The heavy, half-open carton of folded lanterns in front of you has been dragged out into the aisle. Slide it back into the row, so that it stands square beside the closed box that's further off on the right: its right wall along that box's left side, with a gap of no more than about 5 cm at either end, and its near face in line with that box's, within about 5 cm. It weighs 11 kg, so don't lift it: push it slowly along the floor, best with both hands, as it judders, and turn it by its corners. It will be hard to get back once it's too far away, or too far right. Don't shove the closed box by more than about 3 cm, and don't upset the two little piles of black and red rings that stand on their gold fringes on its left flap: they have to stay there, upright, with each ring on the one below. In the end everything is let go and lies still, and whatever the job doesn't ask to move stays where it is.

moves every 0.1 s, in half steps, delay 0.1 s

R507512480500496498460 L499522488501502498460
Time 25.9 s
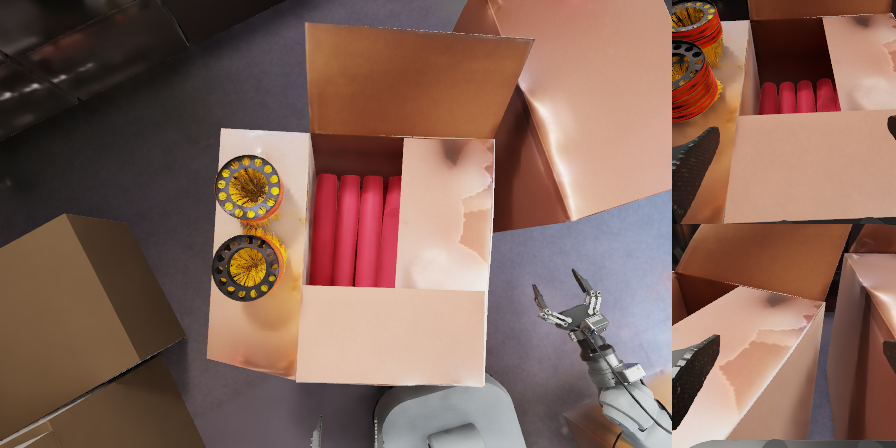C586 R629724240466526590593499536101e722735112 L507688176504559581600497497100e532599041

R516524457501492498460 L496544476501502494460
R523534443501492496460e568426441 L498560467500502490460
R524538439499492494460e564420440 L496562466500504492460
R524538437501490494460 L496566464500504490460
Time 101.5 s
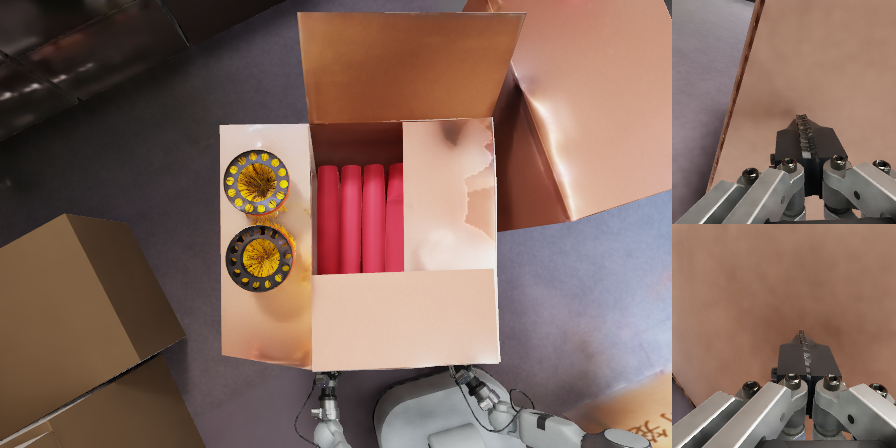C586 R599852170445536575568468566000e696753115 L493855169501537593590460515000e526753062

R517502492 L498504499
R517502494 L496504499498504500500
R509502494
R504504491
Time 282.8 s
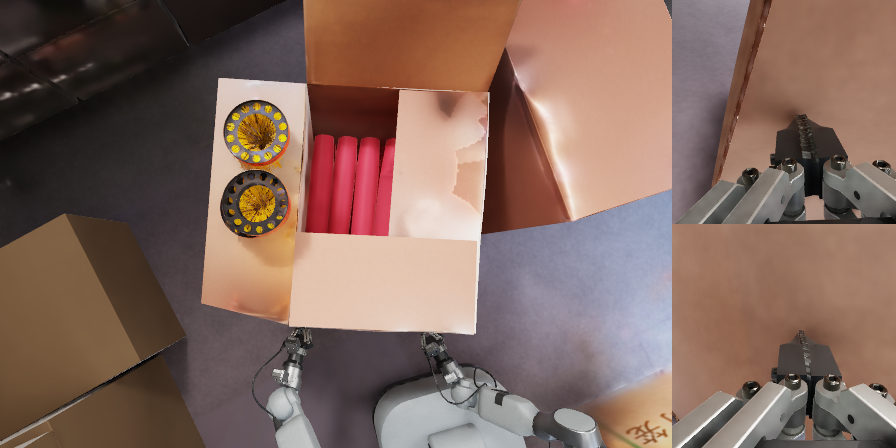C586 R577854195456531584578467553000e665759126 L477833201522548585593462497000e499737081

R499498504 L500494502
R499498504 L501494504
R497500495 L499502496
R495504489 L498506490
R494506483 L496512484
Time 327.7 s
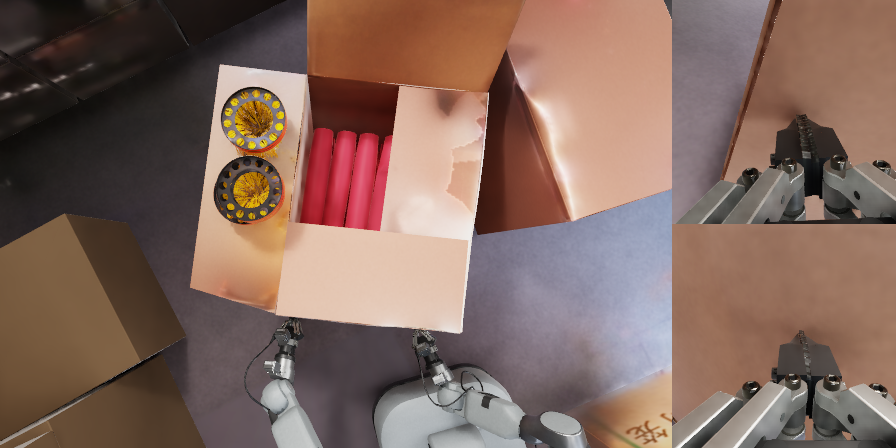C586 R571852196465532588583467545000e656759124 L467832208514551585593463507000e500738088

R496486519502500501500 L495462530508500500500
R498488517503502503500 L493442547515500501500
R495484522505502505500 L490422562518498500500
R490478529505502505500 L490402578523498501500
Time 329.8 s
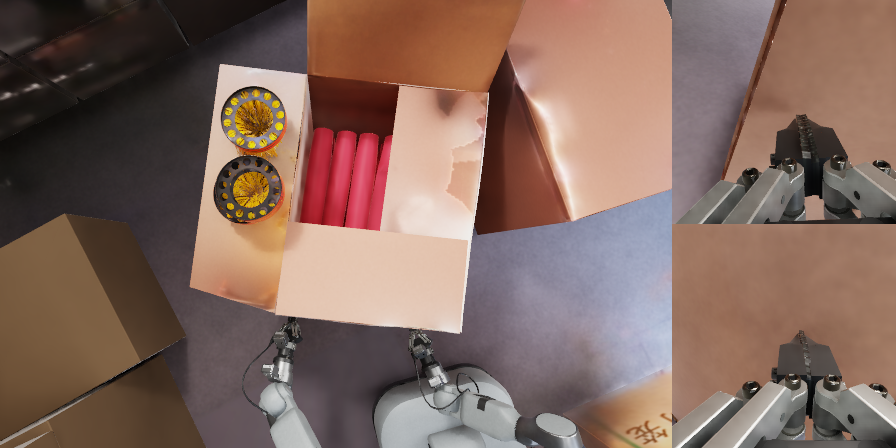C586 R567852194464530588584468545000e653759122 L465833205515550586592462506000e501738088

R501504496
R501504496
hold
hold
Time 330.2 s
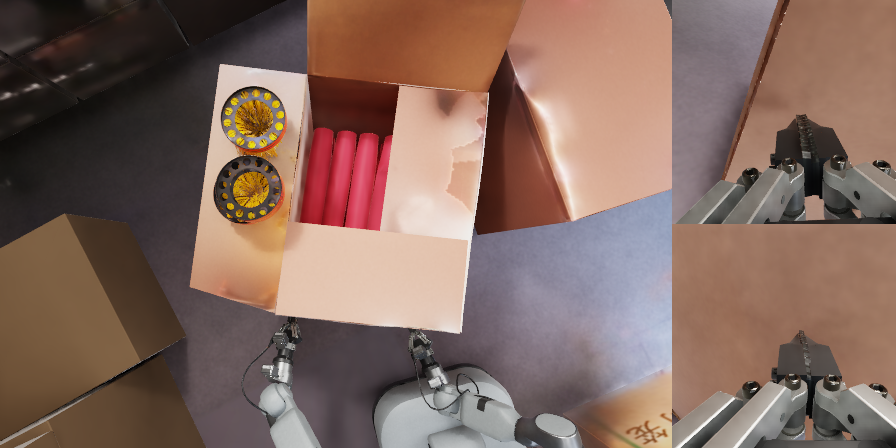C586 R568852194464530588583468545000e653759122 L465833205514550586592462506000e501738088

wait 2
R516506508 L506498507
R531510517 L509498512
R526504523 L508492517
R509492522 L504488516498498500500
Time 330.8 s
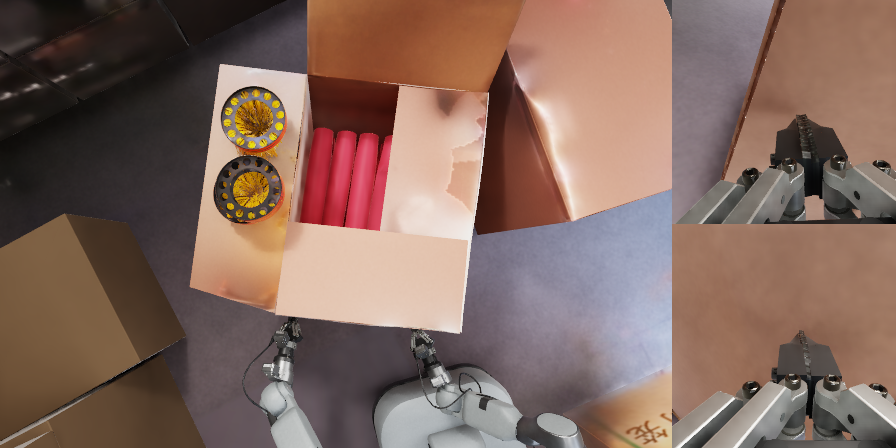C586 R572853195464531588583468545000e654759123 L466833207514550586592462506000e501738088

R490484519 L500482516
R488484519 L499480515
R494486520 L495464530506500501500
R496486517502502501500 L493442547515500501500
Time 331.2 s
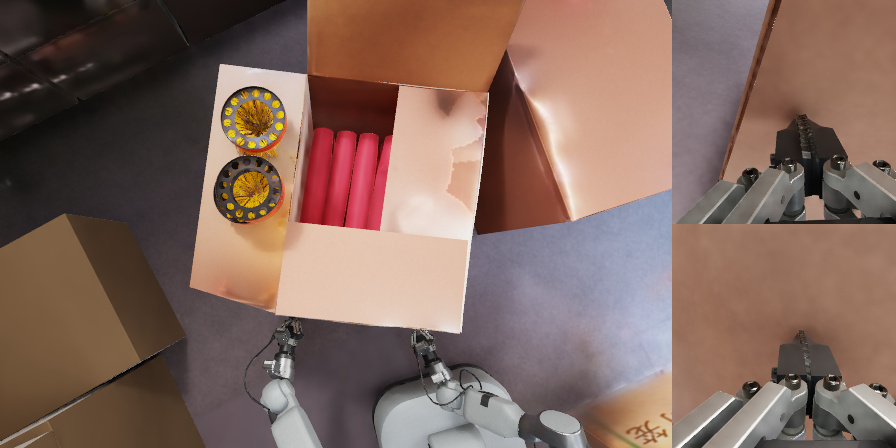C586 R570851197464531588583468545000e655759125 L466832208514551585593463508000e500738087

R491480525 L492422562519500502500
R489476531505502503500 L490402578523498501500
R487476532505502505500 L488390587527498500500
R487476530505502505500 L484380598529500501500
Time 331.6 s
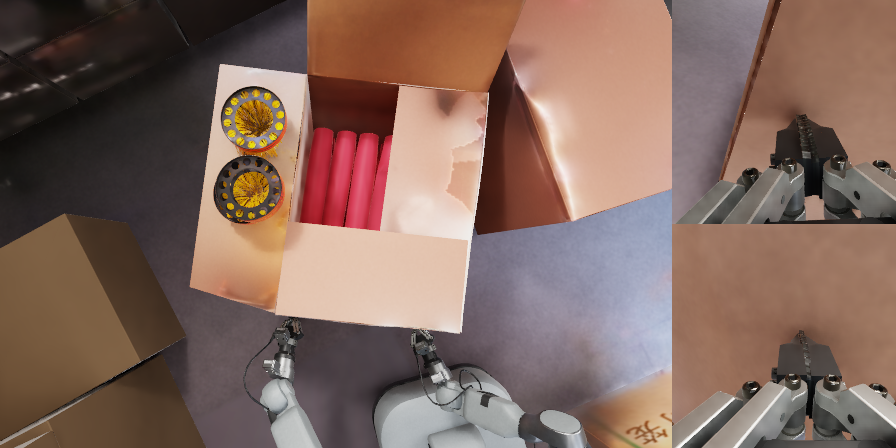C586 R570851197465531588583468545000e655759125 L467832208514552584593463507000e500737087

R500500500500500500500 L500500500500500500500
R500500500 L500500500
R499496506 L497484515
R499498504
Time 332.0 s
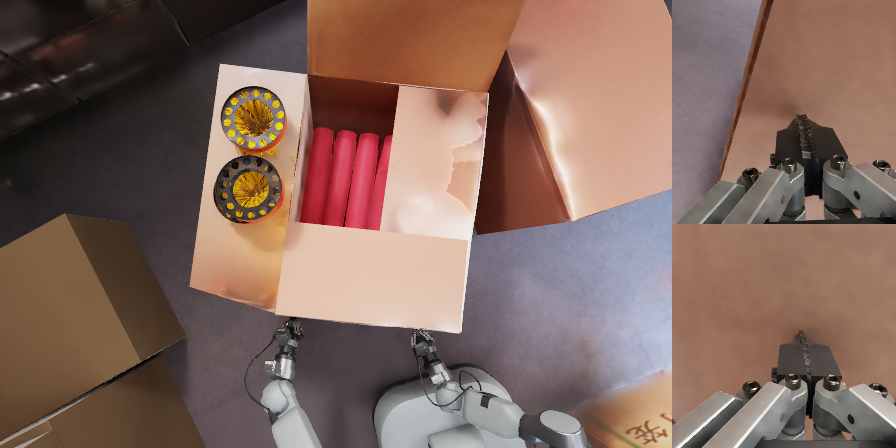C586 R569851197465531588583468545000e656759124 L467832207514552584593463507000e500738086

hold
R503500503
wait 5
R498502492 L498506492
R495504487 L497510486
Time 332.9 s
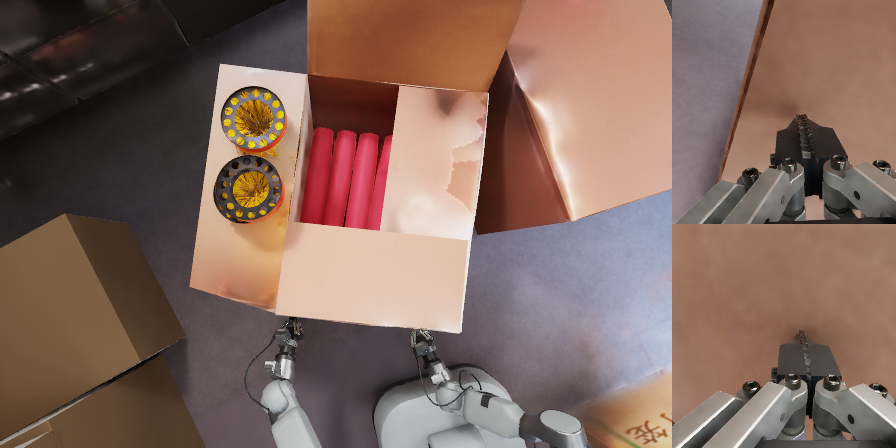C586 R570851197465531588584468545000e655759124 L467832207514552584593463507000e500738086

R494506483 L496514482
R493506481 L497510486
R496506484 L497510488
R494504485 L496508491
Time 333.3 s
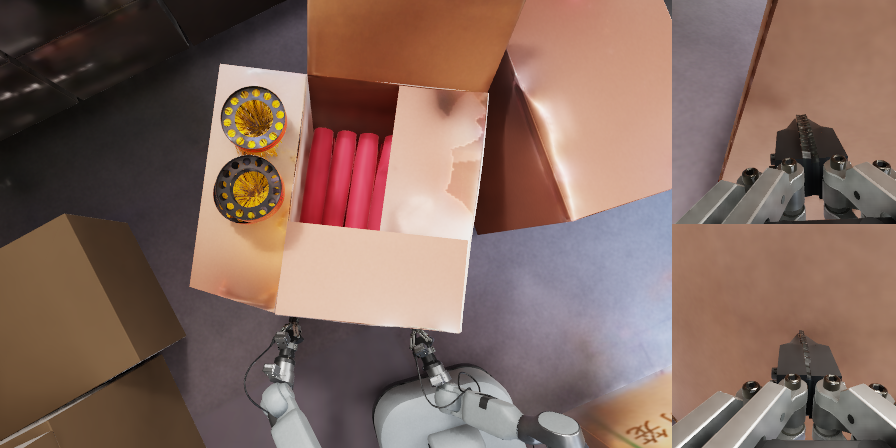C586 R569852195465531588584468544000e654759123 L466835204514552584593463507000e500738086

R494504483 L496508491
R494504485 L497506495
R495502489
R497500495
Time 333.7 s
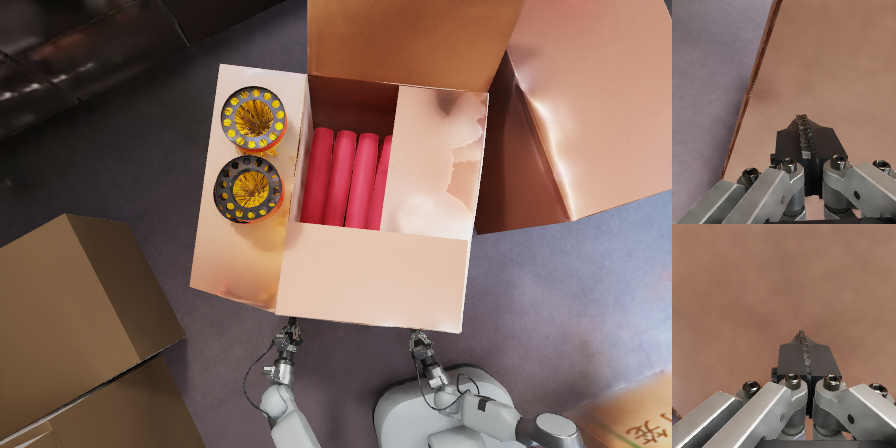C586 R569852193465531588584468544000e653759122 L465836202514552584593463508000e501738087

R497500495
R497500495
R497500495
R497500495
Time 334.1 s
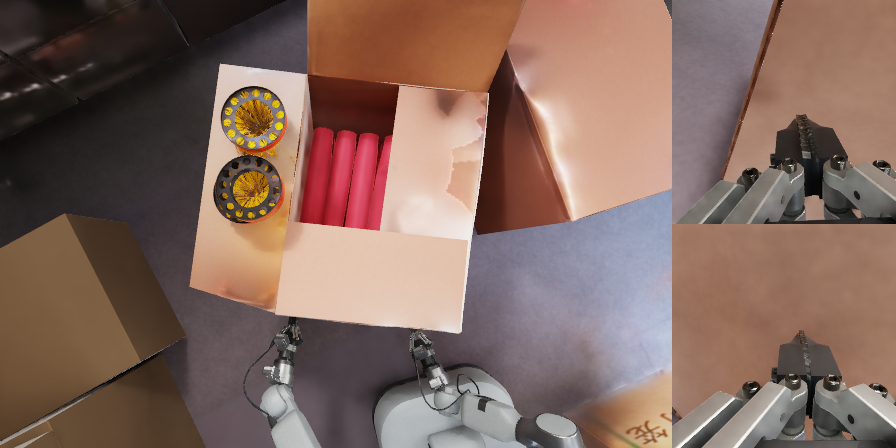C586 R569852193465531588584468544000e653759122 L465836202514552584593463508000e501738087

R497500497
hold
hold
hold
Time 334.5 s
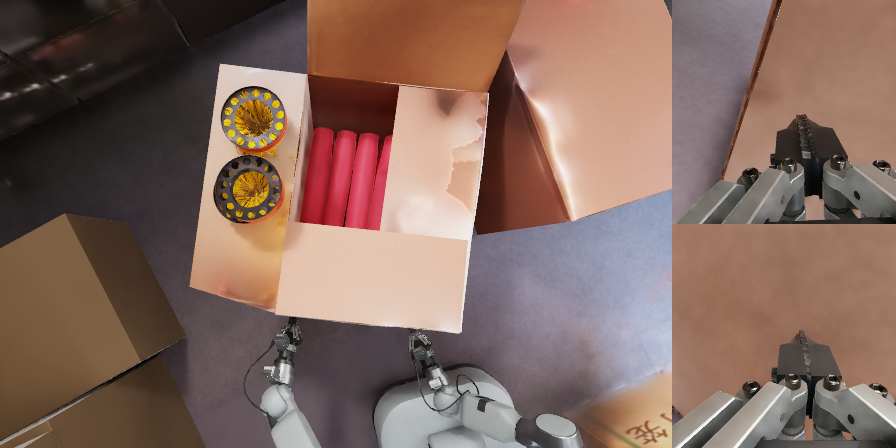C586 R568852193465531588584468545000e654759122 L466836202514552584593463508000e501738087

R515506511 L502486516
R528508522 L506474534
R523502527 L504470534
R506490527 L499476523504500501500
R489482521 L495482514
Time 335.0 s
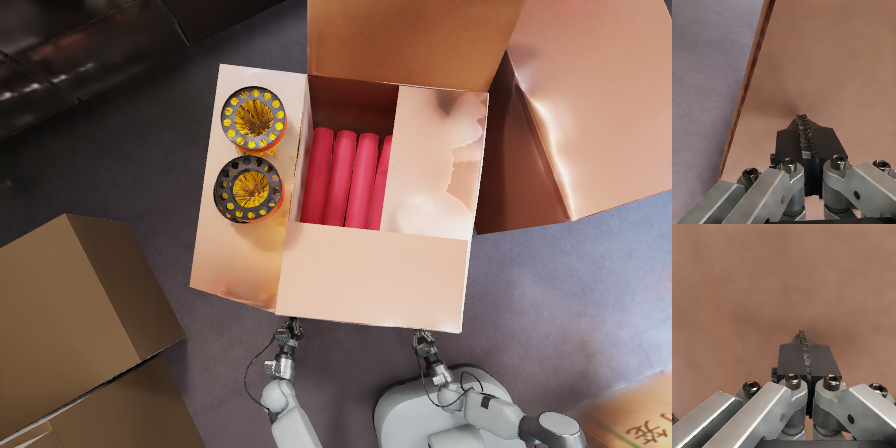C586 R571853196465531588583467545000e655759123 L467832208514552584593463507000e500738087

R493484520 L493484514
R497486521503502503500 L492464529508500500500
R496488517505502503500 L491442547515500501500
R491482525505502503500 L490422562518498500500
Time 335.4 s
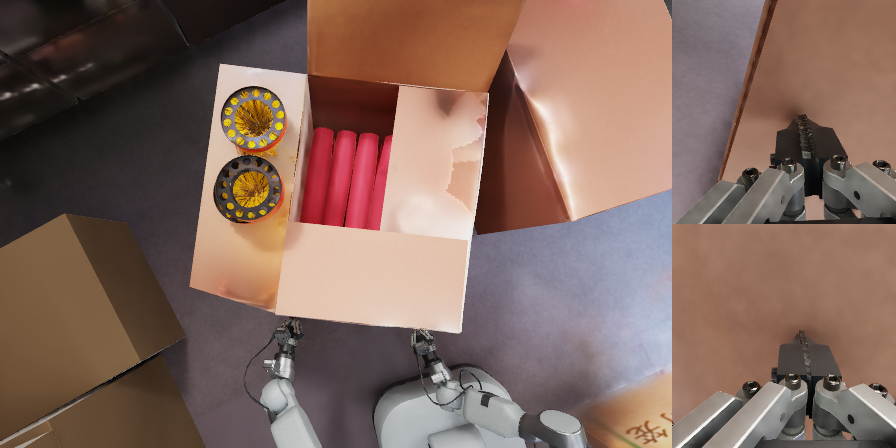C586 R570851197465531588584468545000e655759125 L467831208514552584593463507000e500737087

R489476531505502503500 L488402577523498501500
R487476530505502505500 L486392588527498502500
R487476530505502505500 L484382598529498501500
R487476530 L484384596529498501500
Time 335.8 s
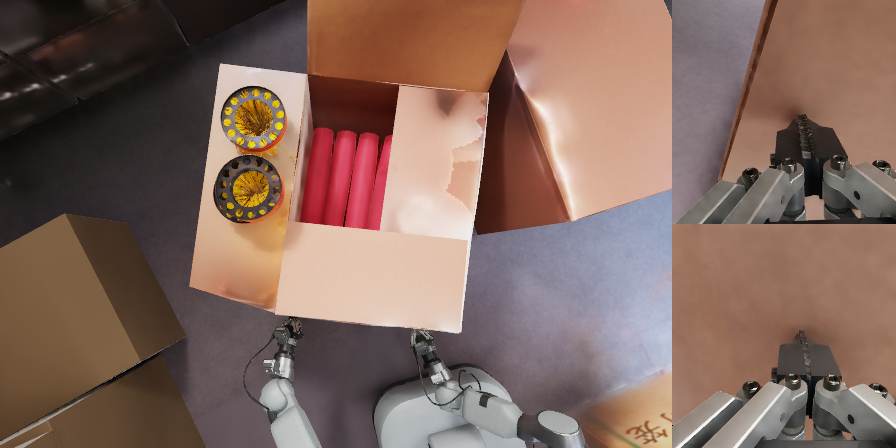C586 R569851198465530589584468544000e654759124 L466831209514552585593464507000e500737088

R500500500500500500500 L500500500500500500500
L500500500500500500500
L498488511
L500490508
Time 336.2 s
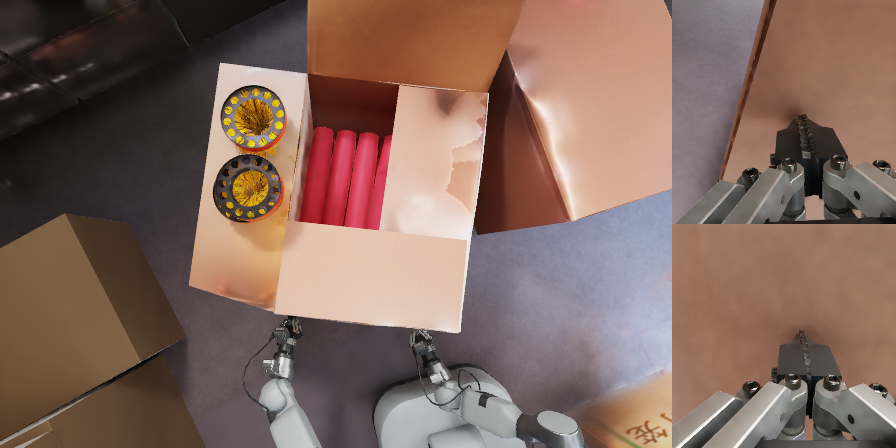C586 R569851198465530589584468544000e653759124 L466831209514551585593463506000e500737088

L500490508
L500490508
R499502494 L497494503
R495502489 L495500497
R494504485 L494504491
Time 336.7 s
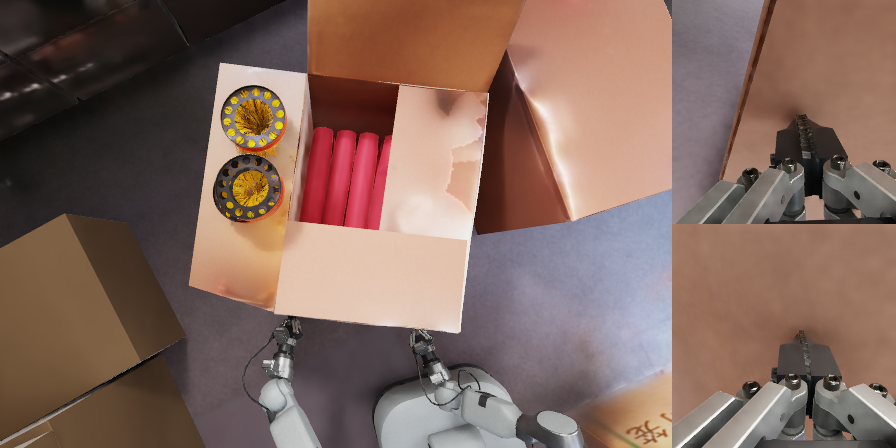C586 R569851197465530589584468544000e653759124 L466830209515550585593464505000e500737088

R496506484 L493508487
R499506486 L494512485
R497506486 L494514485
R497506486 L496514484
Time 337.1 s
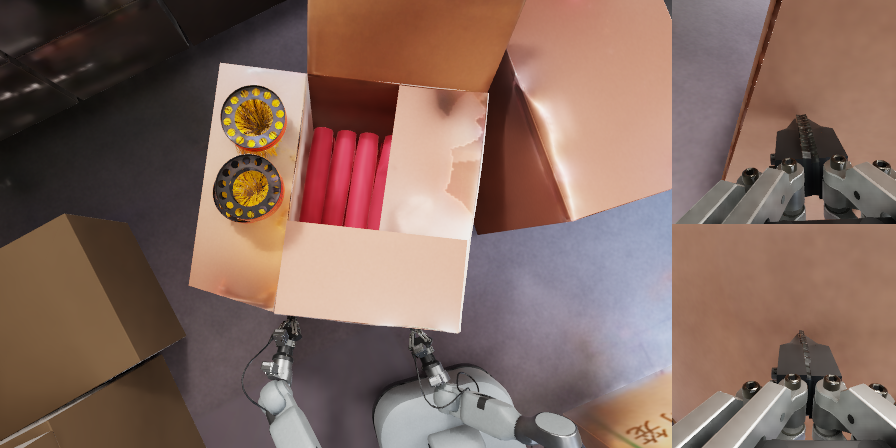C586 R568852195465530589584468544000e652759123 L465832207515550586593464505000e500738089

R495506487 L495510487
R496504491 L496506493
R497504495 L499506494
R497504497 L499504496
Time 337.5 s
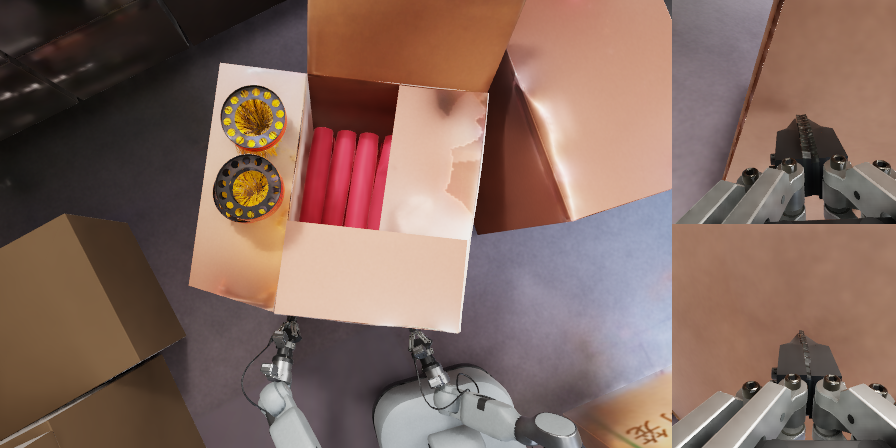C586 R568852194464530588584468545000e652759123 L465833206514550586593464506000e500738089

R497504497 L499504496
R497502497 L499504496
L499504496
hold
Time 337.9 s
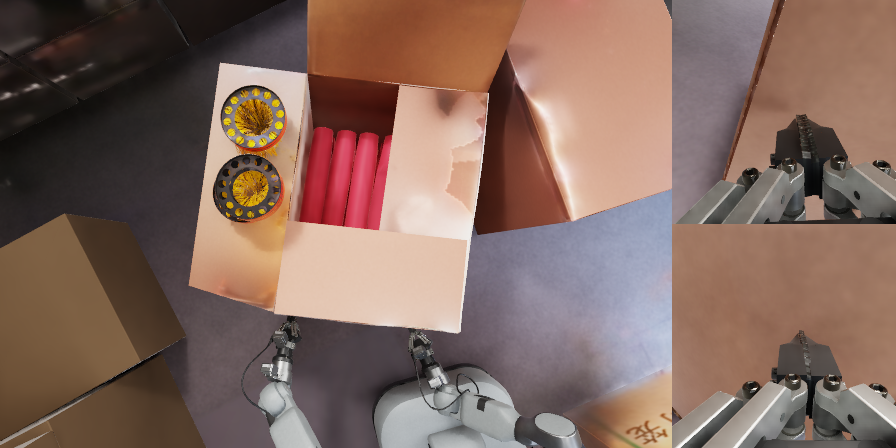C586 R568852193464531588584468545000e652759123 L465833206514550585593464506000e501738088

hold
R500500500500500500500 L499500496
L498500492
R507500494500498500500 L525508486502496500500
R514500489500496500500 L551516482504490501500
R516502490 L559516482504494499500
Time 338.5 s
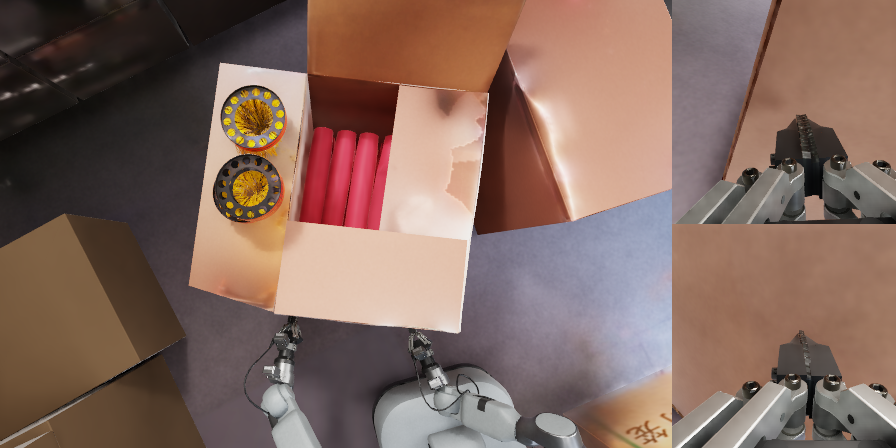C586 R568852192463531588583469546000e654759123 L468835203510549587593464510000e502739083

R518502496500496498500 L563512489503496497500
R516500498500494500500 L561512496506492499500
R517502502 L559512496506494499500
R515500501502496500500 L560516494504494499500
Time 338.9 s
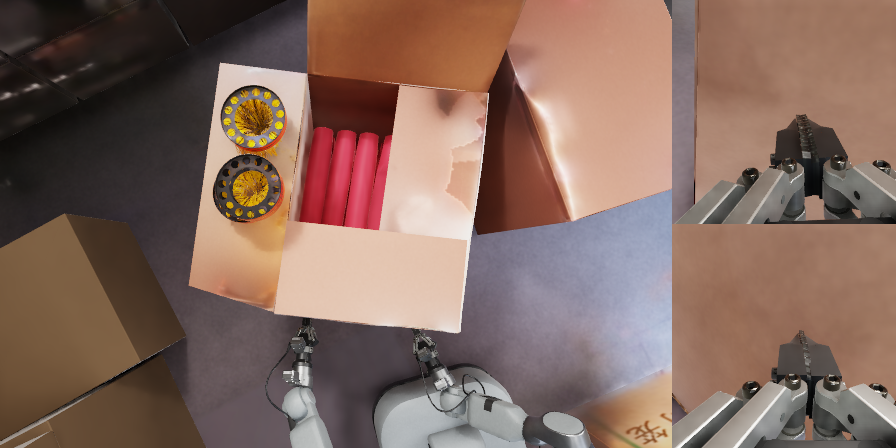C586 R572853191461531587582468548000e659759124 L480838201507546588592463513000e506743074

R514498499502494500500 L558514494504492499500
R516502500 L559514496503494497500
R516500500500496500500 L559514496504494499500
R514498499500494500500 L560514494506492501500
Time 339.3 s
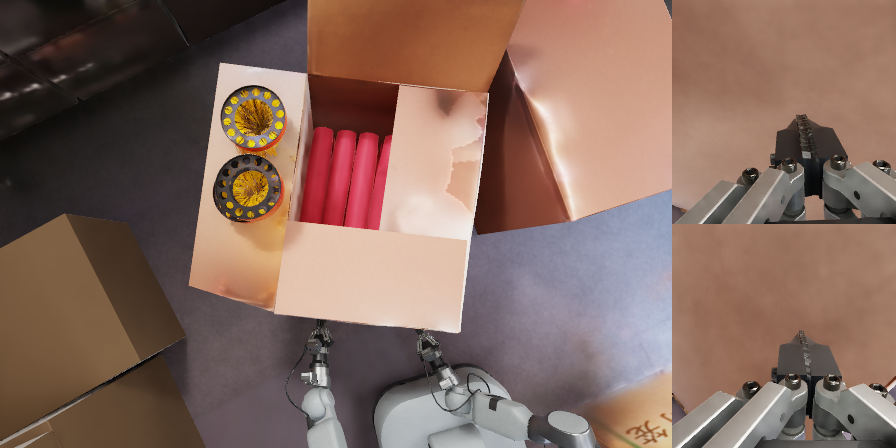C586 R574853191458531585580468551000e663759125 L489841200501544590591463518000e511746070

R517500502 L558516494503494497500
R515500501500496500500 L558518492503494497500
R514498499500494500500 L558514494506490501500
R517500504 L558518494504494499500e523512494
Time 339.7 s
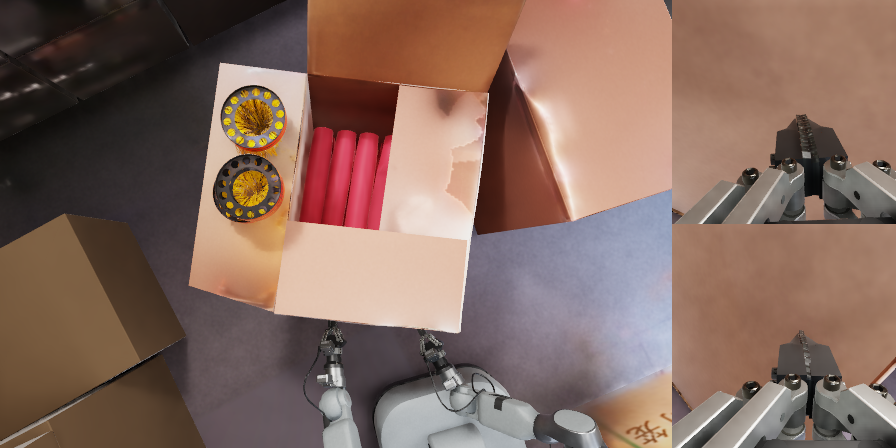C586 R576853190456531584579468553000e666759125 L499843199496541591590462521000e516749068

R514498509502496500500e522498497 L561518498501494498500e523512501
R513496511502494500500e524498498 L559516505504492501500
R524502515 L561512506504496499500
R515502519 L533512509
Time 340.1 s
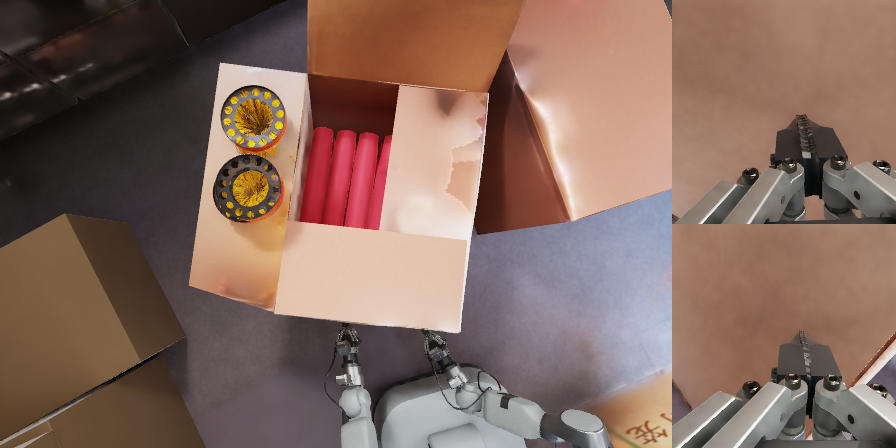C586 R579853191454531583577467555000e670758126 L511846199491538592588460525000e523752068

R504498524 L500502518
R505494528 L499490523
R506490525 L499484521
R508488523 L496480517
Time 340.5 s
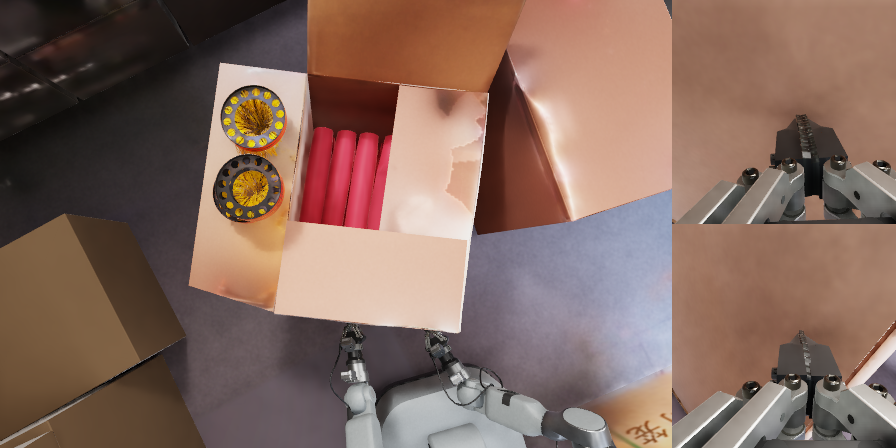C586 R580852194453531583577467555000e671758127 L513847202491539592588460526000e524753070

R504488524 L492478518
R502480534503502503500 L495482515502500501500
R502474543505504505500 L494480516506498501500
R505464556510506506500 L493476520508498500500
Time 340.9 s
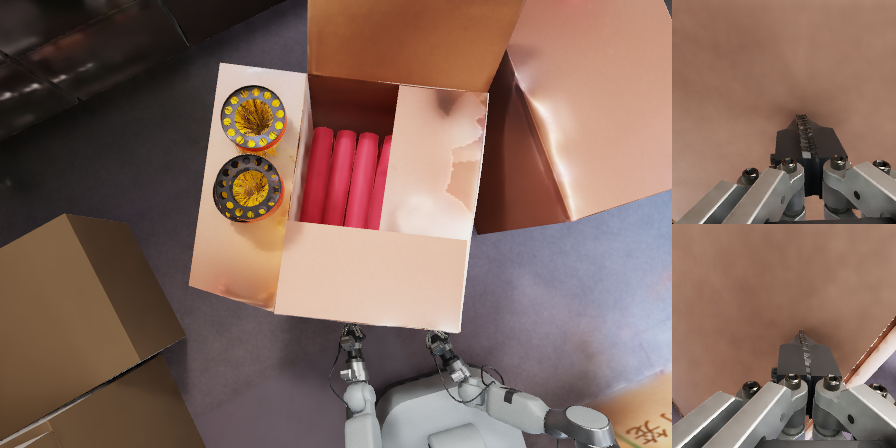C586 R580851196453531583577468556000e672757128 L513846203491539592588460526000e523753070

R505454571512508505500 L491470525508498500500
R505452573512510505500 L490470527507498502500
R504450577512510507500e497496513 L490468527507498502500
R508450578512510507500 L494468528506498501500
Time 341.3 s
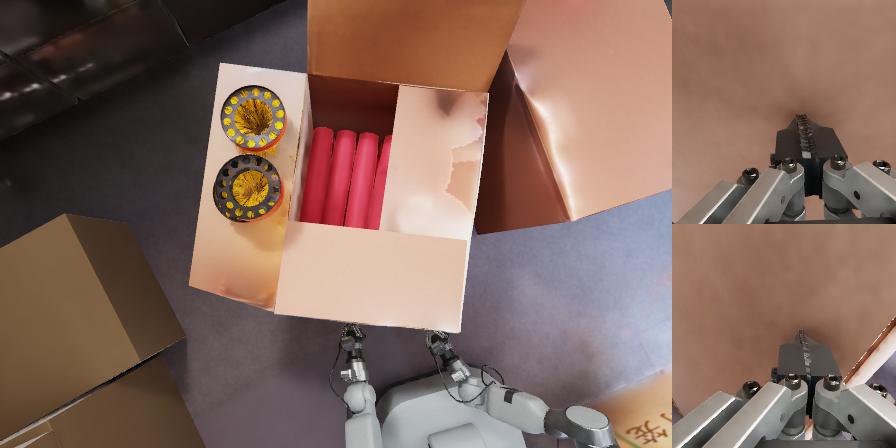C586 R580851196453531583576467556000e673757128 L513846203491539592588460526000e524753070

R513450581510510508500 L499470529506498501500
R516450583510510508500 L501470529508498500500
R518450586510510508500 L505470530508498500500
R523450587512510507500 L507470531508498500500
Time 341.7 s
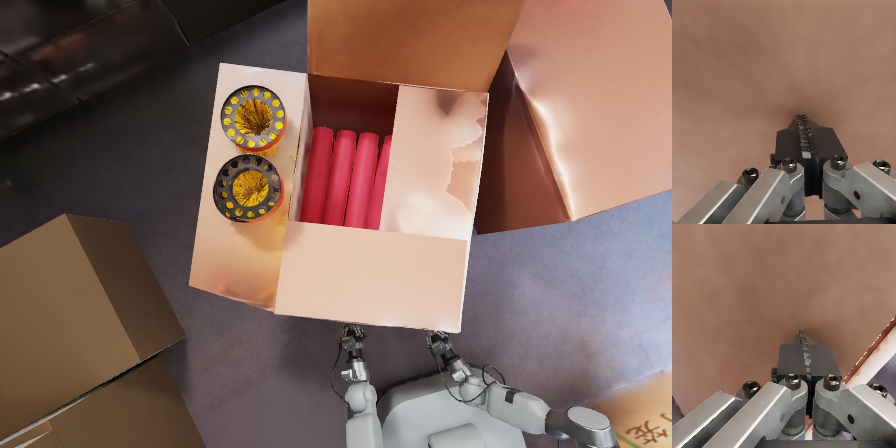C586 R580851196452531582576468557000e674757128 L513846203489539592588460527000e524753070

R526448591512510505500 L511470530506498501500
R528448592512510505500 L514470532506500501500
R532448593514512505500 L518470533508500498500
R535448596514512507500 L520470532508500498500
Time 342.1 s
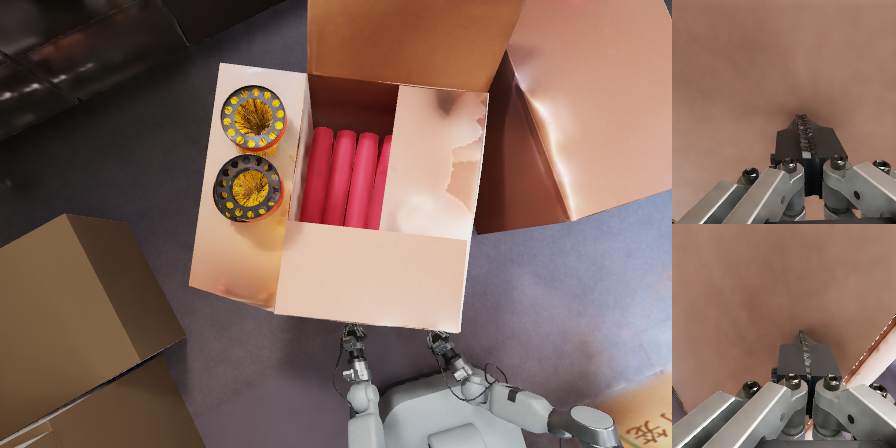C586 R580851196450532580574469559000e675757128 L513846203487539591587461529000e525754070

R538448598514512507500 L522470534508500498500
R500500500500500500500 L500500500500500500500
L500500500
R495496505 L492496502
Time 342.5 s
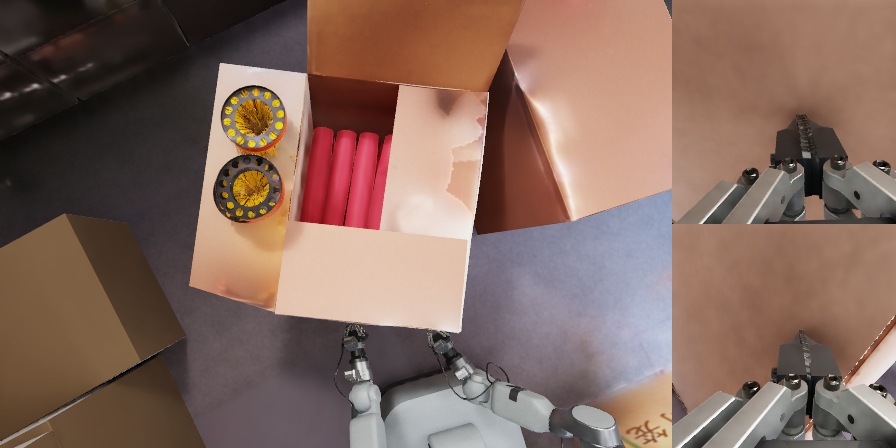C586 R581851197449532580574469560000e675757129 L514846203487539591587461529000e526754069

R495496505 L490496502
R497496505 L492496502
R501498506 L496498501
R504498507 L496498501
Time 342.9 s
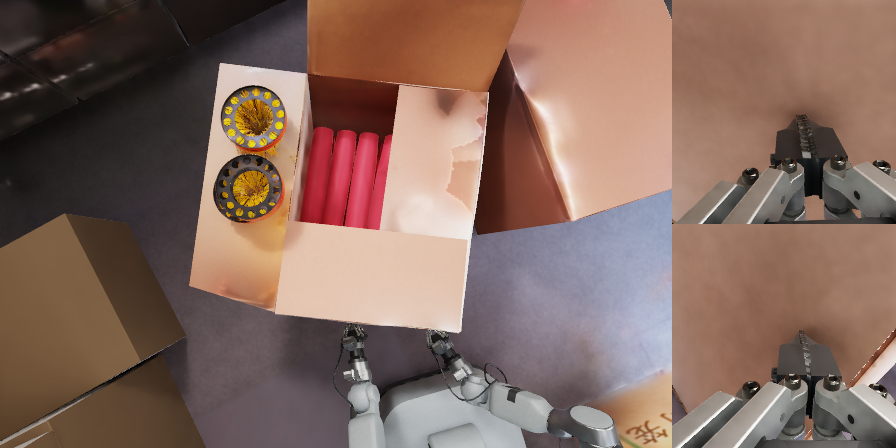C586 R580851197450531580575469559000e674757128 L513845203487539591587461529000e525754069

R504498507 L496498501
R502500500 L495504495
R501502494 L496508491
R497504488 L495512487
R497506486 L497512486
R496506484 L499512486
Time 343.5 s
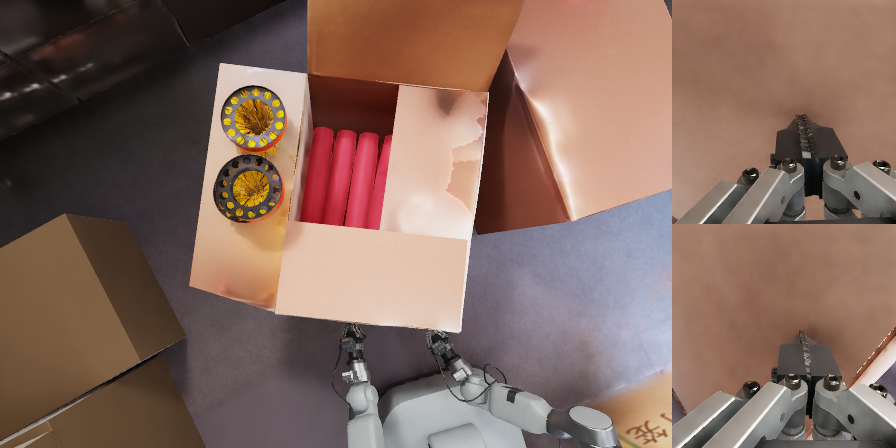C586 R579851196450531581575469558000e674757128 L512847201487538591587461529000e525754069

R497506486 L499512488
R497504486 L499512488
R498504490 L500508492
R498502492 L501504496
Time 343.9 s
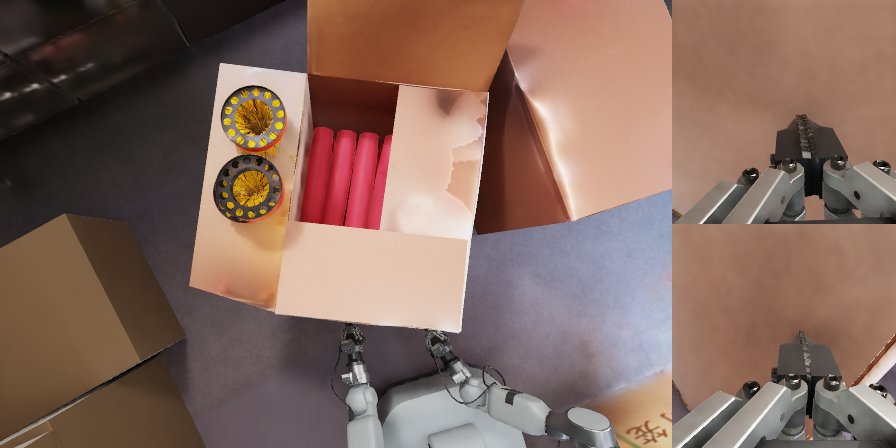C586 R579852194450531581575469558000e673757127 L512849199487539591587461529000e526754069

R499502496 Le512504497
R499502496 Le512504497
R499502496
R499500496
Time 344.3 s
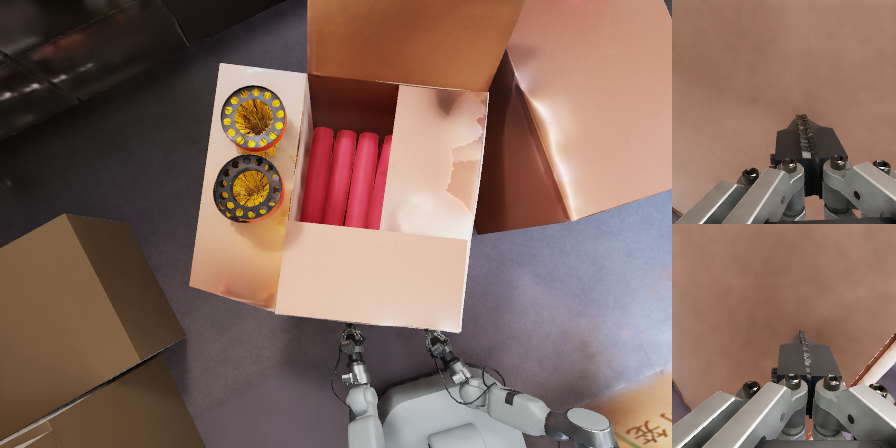C586 R579852194450531581575469558000e673757127 L512849199487538591587461529000e527754069

hold
hold
hold
hold
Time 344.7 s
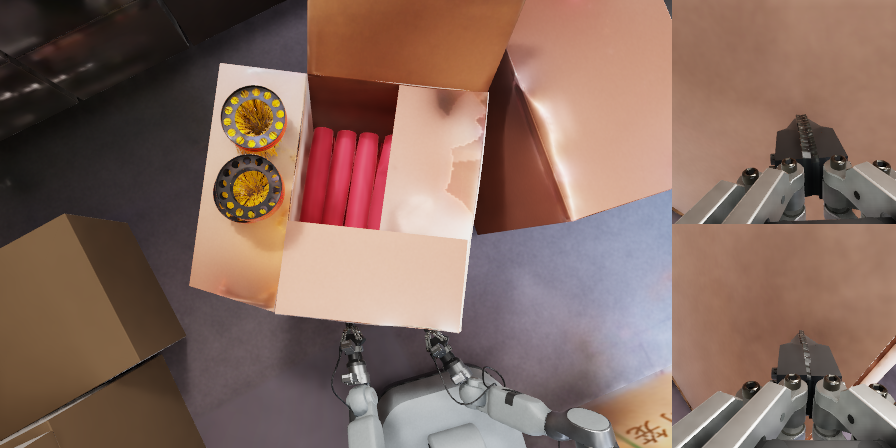C586 R579852193450531581575469559000e673758126 L512849199487538591587461529000e527754069

hold
hold
R506504507502502500500
R511504514501506498500
R510500516501506498500
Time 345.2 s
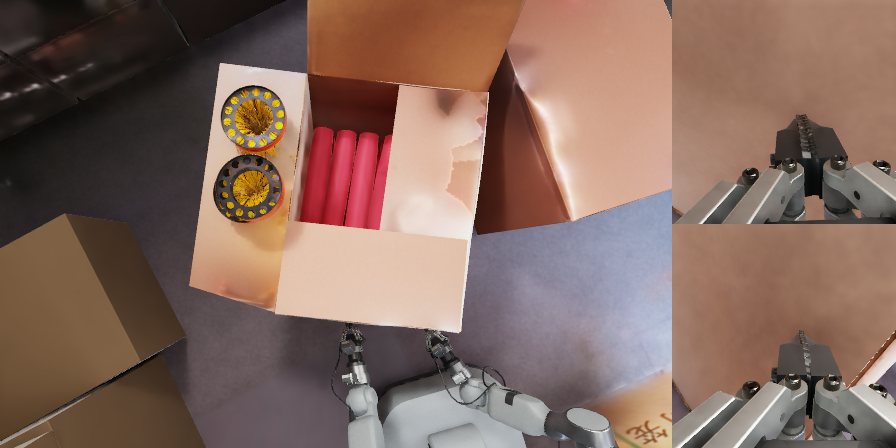C586 R580853194451531582575468557000e673758126 L512849199487539591587461529000e527754068

R506494517
R502492518
R505490521
R511482537502504501500
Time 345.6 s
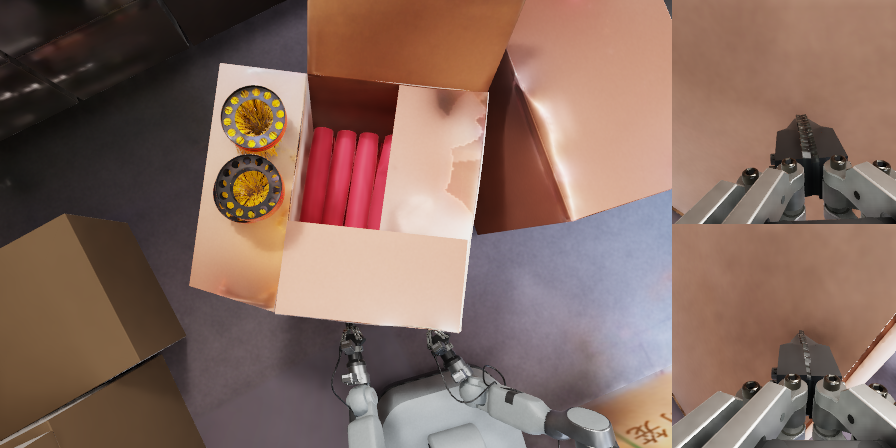C586 R581852196452531582576467557000e673757127 L512849199487539591587461529000e527754068

R514476550507508502500
R518468566509512504500
R524458583511514504500
R522456585511514504500
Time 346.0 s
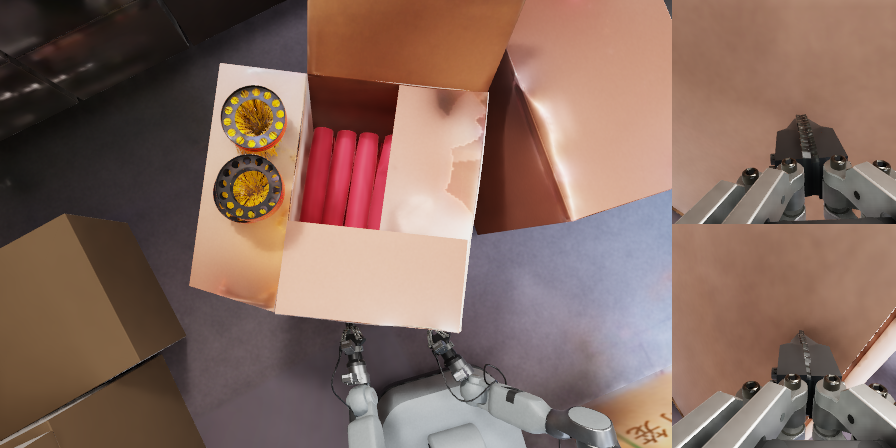C586 R581852197452531582576467557000e674757127 L512849199487539591587461529000e527754068

R523454587512514505500
R526454591512514505500
R530454592512514505500
R533452595512512505500
R537452596511512504500
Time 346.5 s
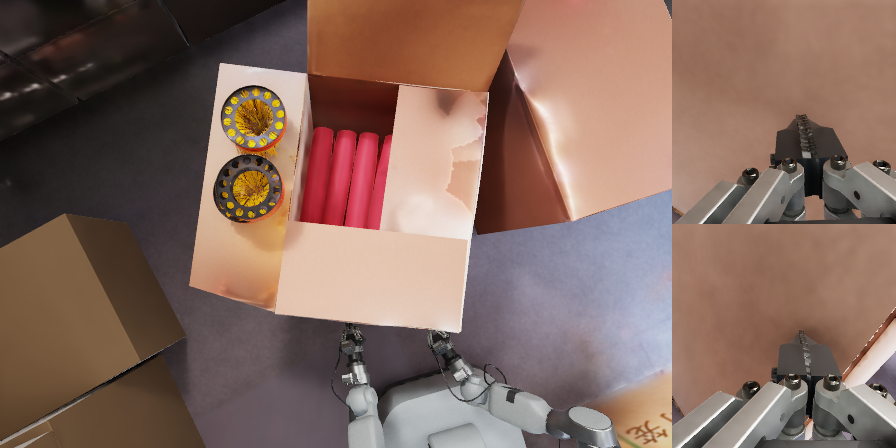C586 R581852197451531581575468558000e674757127 L512849199487539591587461529000e527754068

R540450599512514505500e513492520
R543450601514516505500e512492518
R547448604514518505500
R550448607514518505500
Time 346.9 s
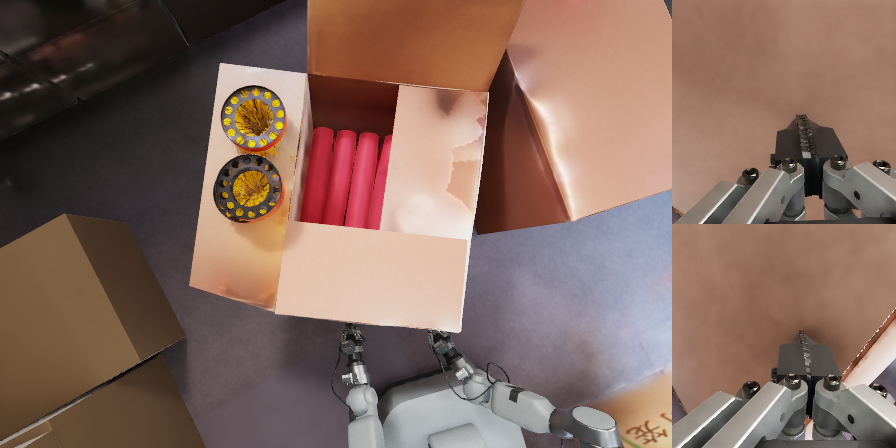C586 R581852197449532580573468560000e676757127 L512849199487539591587461529000e527754068

R555446608514518505500
R557446612514518505500
R557446612514518505500
R500500500500500500500
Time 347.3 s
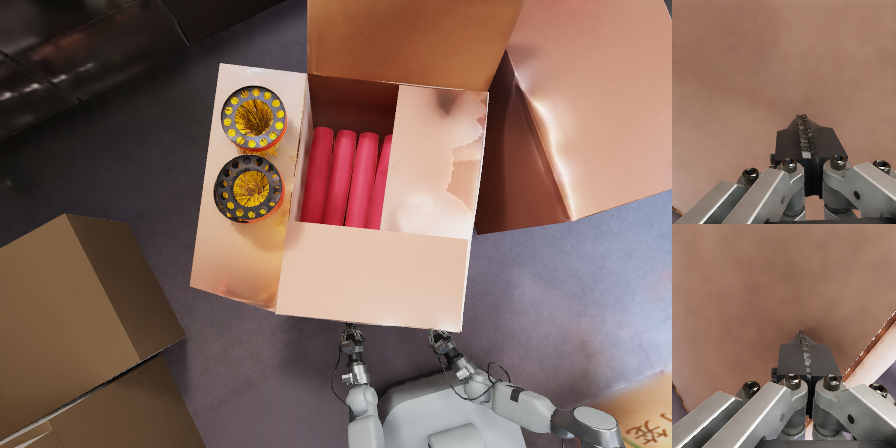C586 R582851197448532579573468561000e677757128 L512849199487539591587461529000e527754068

R500500500500500500500
R498498507
R500498508
R498498507
